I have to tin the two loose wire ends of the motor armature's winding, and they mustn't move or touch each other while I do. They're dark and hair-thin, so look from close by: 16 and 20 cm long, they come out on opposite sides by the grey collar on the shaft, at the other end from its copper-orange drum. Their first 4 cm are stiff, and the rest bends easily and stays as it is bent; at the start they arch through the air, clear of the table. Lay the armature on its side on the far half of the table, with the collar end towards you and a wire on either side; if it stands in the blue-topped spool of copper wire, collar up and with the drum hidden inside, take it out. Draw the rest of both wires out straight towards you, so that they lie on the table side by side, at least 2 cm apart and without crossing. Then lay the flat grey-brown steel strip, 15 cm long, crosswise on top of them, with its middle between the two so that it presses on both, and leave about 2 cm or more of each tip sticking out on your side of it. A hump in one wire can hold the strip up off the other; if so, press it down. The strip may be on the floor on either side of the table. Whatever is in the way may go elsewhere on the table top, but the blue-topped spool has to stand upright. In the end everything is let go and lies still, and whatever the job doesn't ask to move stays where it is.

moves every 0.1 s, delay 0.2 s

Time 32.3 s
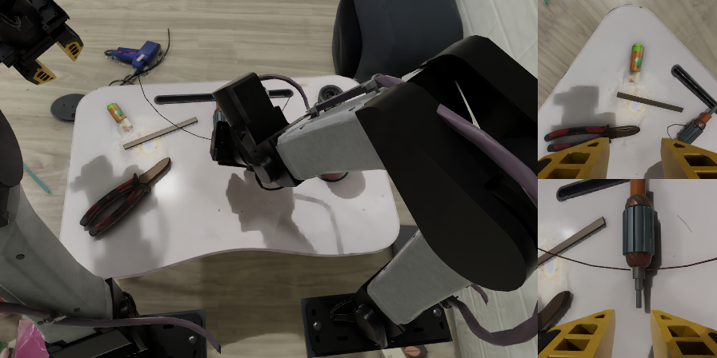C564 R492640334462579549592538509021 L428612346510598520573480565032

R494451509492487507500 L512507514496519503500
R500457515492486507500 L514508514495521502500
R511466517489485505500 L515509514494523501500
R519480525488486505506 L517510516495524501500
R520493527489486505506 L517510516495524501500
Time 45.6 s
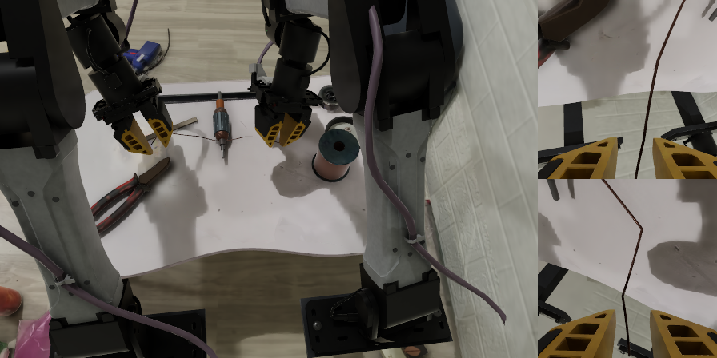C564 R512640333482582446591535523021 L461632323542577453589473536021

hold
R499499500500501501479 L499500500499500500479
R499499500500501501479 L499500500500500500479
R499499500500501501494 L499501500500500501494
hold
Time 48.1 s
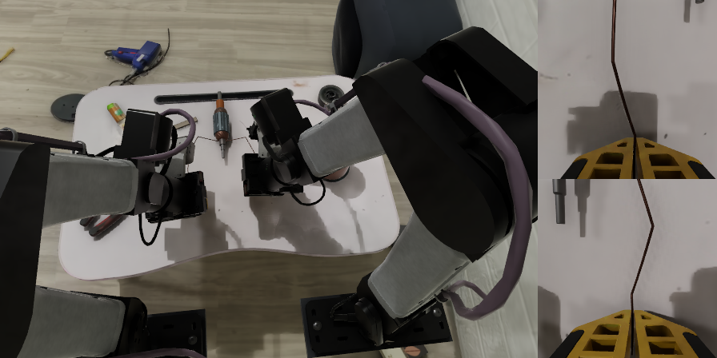C564 R502657321463589525593534515000 L475657312531590530594467501000

R505503498508508498500 L500507492506498503500
R505502497506506499500 L499506492504498502500
R506503496504505498500 L499505492502498502500
R507503495502504498500 L498505490
R508503494502504498500 L497505489500498501500
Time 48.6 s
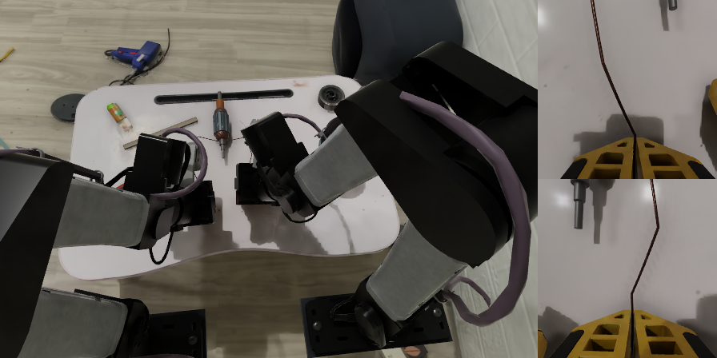C564 R499658320461584537592535516000 L478658313532585541594467495000

R508503493501503498500 L497505490
R507503494501503498500 L497504491
R506499498502503499500 L497504493
R505497500503503500500 L496504494
R505497500502504500500 L496504494
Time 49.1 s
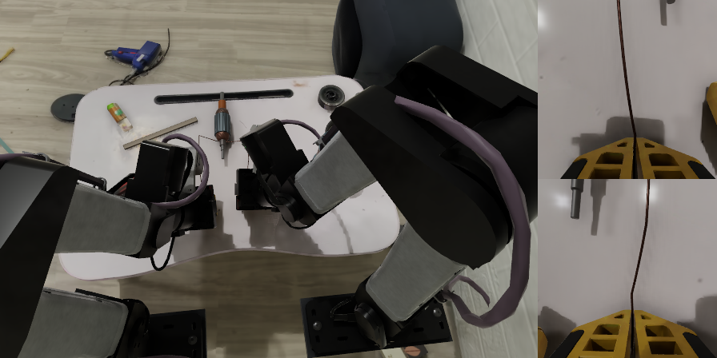C564 R499658318462584537592535516000 L478658312532585542594467495000

R505497500502504499500 L496504493
R505497500502503499500 L496503493
R505497500502503499500 L496503494
R505497501502503499500 L497503495
R505497500502503499500 L498501497
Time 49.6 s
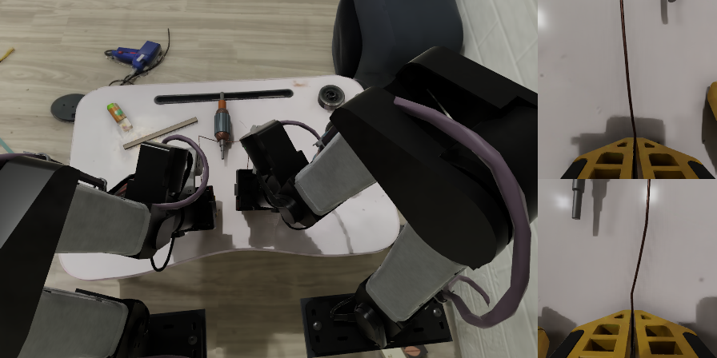C564 R499658318461584538592535516000 L478659311531585542595468496000

R505499500502503499500 L499500498
R504500500
R503500500
hold
hold
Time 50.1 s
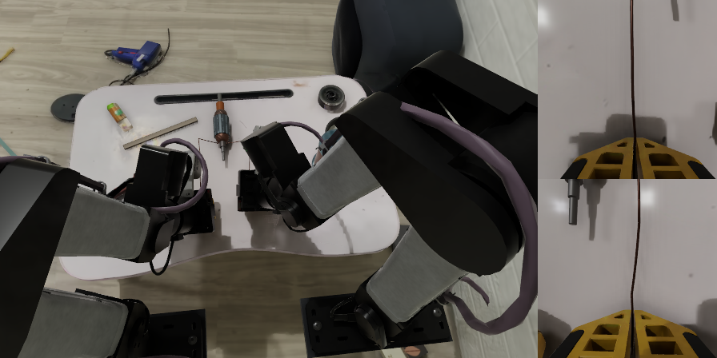C564 R501658318463584540593534514000 L477659310530586542595468497000

hold
hold
R499500500500499500514 L500500500500500500514
R499500500500500500510 L500500500500500500510
R499500500500500500506 L500500500500500500506
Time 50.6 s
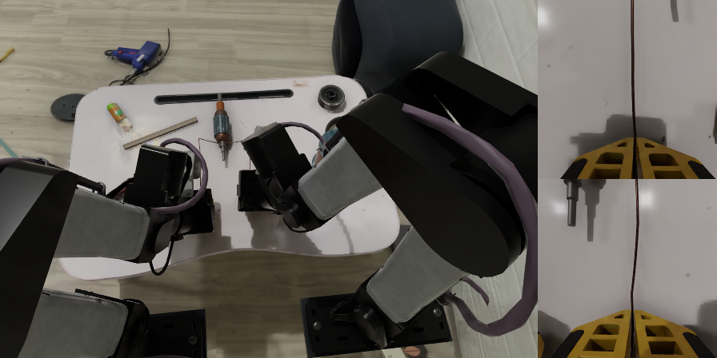C564 R501658318464584541593534514003 L477659310530586542595468497004

hold
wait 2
R500493503501500501500 L500492505503500500500
R501485505502500502500 L500485510505500499500
R506472506503499502500 L498479509505502500500
R509463506504497502500 L497476506504503502500
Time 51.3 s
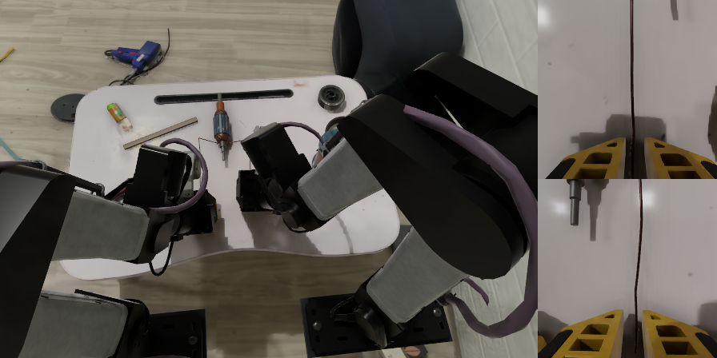C564 R501656318463583541593534514010 L477658310530585543595468497011

R506468508504496503500 L498478510505504502500
R510470510504495502505 L497479520506507504500
R518472509501494500505 L494483521504510506500
R519466513503494501500 L493484520503512508500
R517461519505494502505 L493485524503514509505
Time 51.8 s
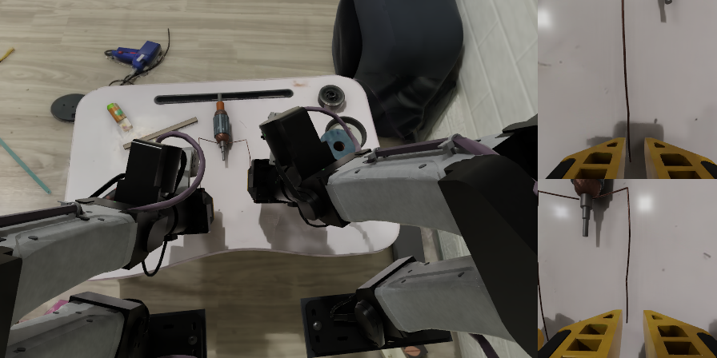C564 R509647318465585541594532513015 L475653309528587540596472493011

R519462518504494502505 L493487528502516509505
R521464516503494501500 L492489529502517510500
R522464517504494501505 L492489529502518510500
R523463518504494502505 L491489529501519511500
R523464517504494502500 L490489530501518510500
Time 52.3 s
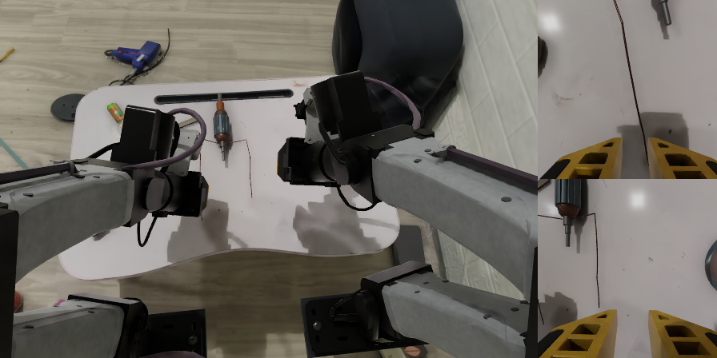C564 R521635322467586540594531511021 L472650315525591532596482477015

R523464517504495502506 L489489532501519511507
R524463517503496501506 L488489533501520511507
R520466516504496501500 L489490530501518510500
R516472514503498502500 L487489532501519510505
R513479510501499502500 L485488535499521511500
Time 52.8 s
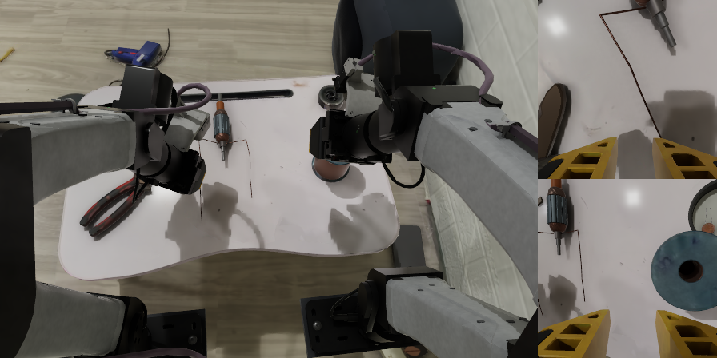C564 R533624326469586540595530508029 L470647324519595523590492457021

R507485508 L484487540499524511505
R502488508502498502500 L483487542499525511500
R499491506501497503500 L483487541498526511506
R499492506501498503500 L482488540498527511505
R498492506502498503500 L482489540497527510506
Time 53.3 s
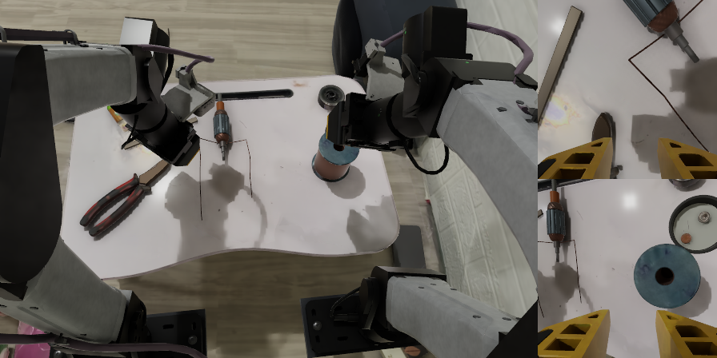C564 R537621327470587540595530507029 L466643334513598512578498437029

R498492506502498502500 L482489539497527509500
R498494505501498502500 L486493530499520506500
R499496503 L487495528498518505500
L487496525496516505500
L488499524497513504500
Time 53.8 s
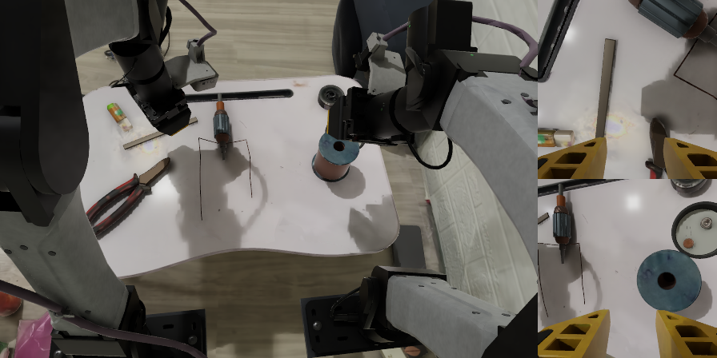C564 R537619329467586540594532509029 L462638346504600502555499416035

L489505520499510503505
L491509514499507502505
L492512512498505501500
L493511511499503500500
L494509511
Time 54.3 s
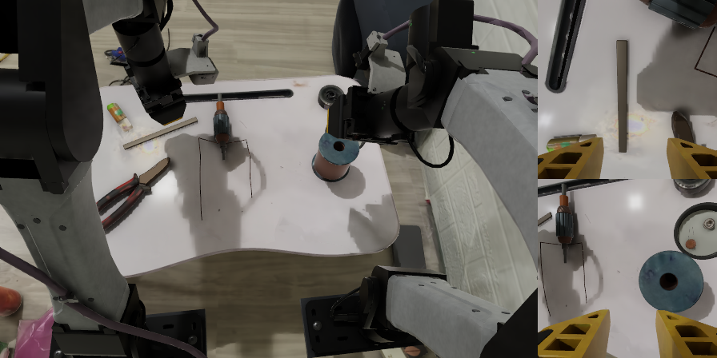C564 R537619329467586540594532509029 L460640351500600497544498410040

L494509510
L495510509
L495510509
L495508508
L495507506
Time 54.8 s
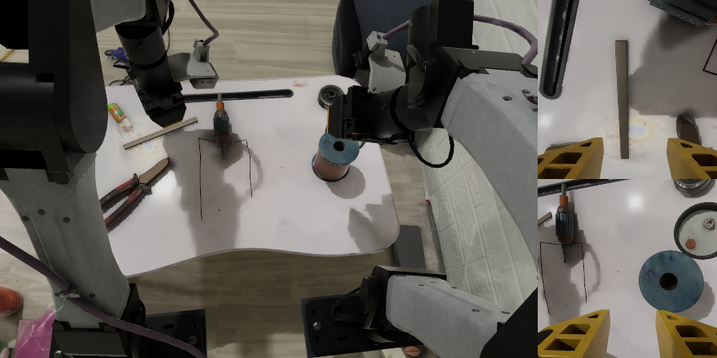C564 R537619329467586540594532509029 L460642352500600496543497410040

L495507506
L495506506
L495506506
L496504505
L498500506
L500498505
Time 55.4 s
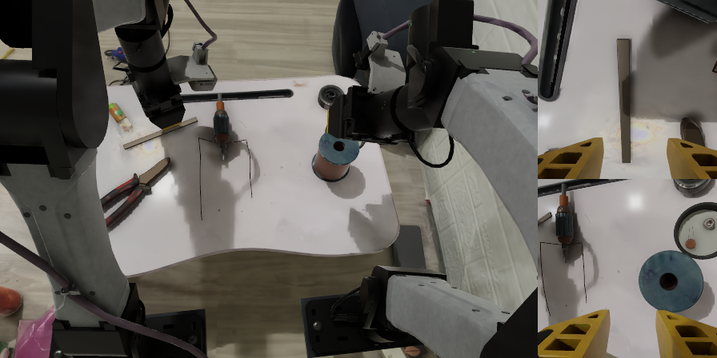C564 R537619329467586540594532509029 L459645352500600495543496410040

L500498504
hold
hold
hold
hold
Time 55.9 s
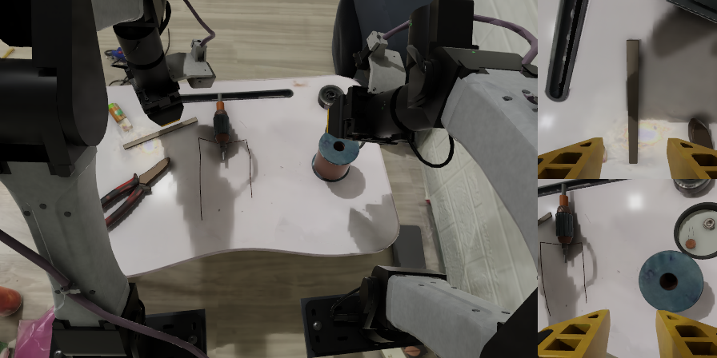C564 R537619329467586540594532509029 L458644354500600497543497410040

L501505499
L501510498499499500500
L501521498
L500531496
L500538492496499500500
L500541486495499500500
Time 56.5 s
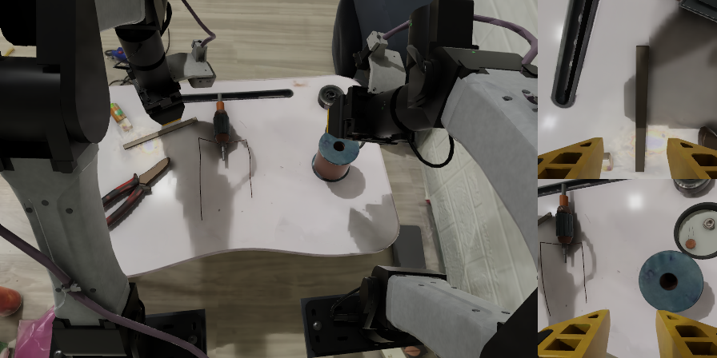C564 R537619329467586540594532509029 L458647356500600500543500410040

L500535486495499500500
L500528486496499500500
L500519488496499500500
L500514488496499500500
L500510488497499500500
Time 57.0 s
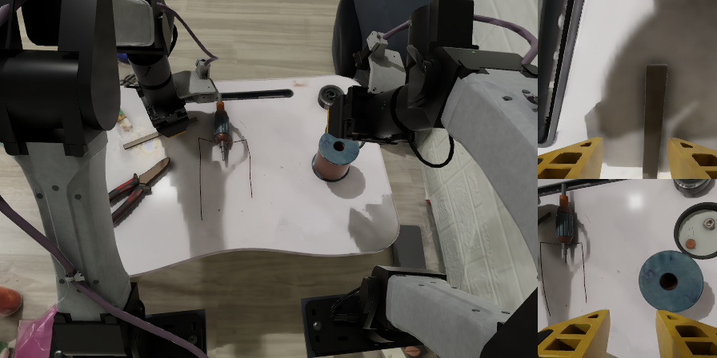C564 R537619329467586540594532509029 L458659357500600500543500410040

L500508489497499500500
L500508489497499500500
L500508489497499500500
L500508489497499500500
L500508489497499500500
L500508489497499500500
L500508489497499500500
L500508489497499500460
L500508489497499500460
L499508490497499500485
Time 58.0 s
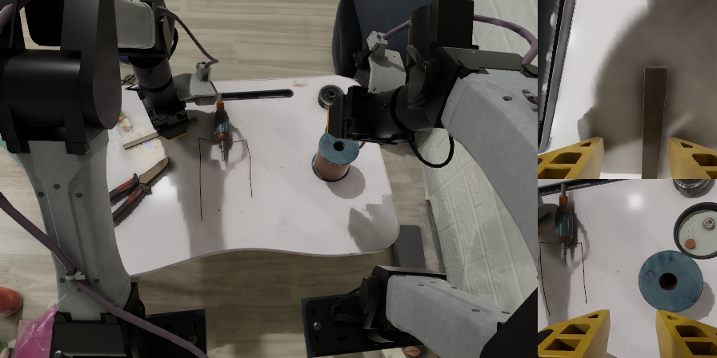C564 R537619329467586540594532509029 L459660356500600499543499410015

L499508490497499500490
L499508490497499500491
L499507490497499500491
L499503491
L499498492
L499485492498499500491
L499473494
L499460497
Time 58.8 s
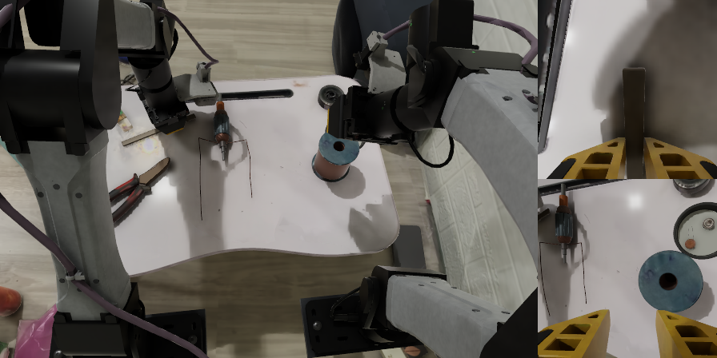C564 R537619329467586540594532509029 L459660356501600498543498410010

L500448505504499501491
L500447514508500501491
L500453516509500500491
L500466512507500500491
L500475509505500501491
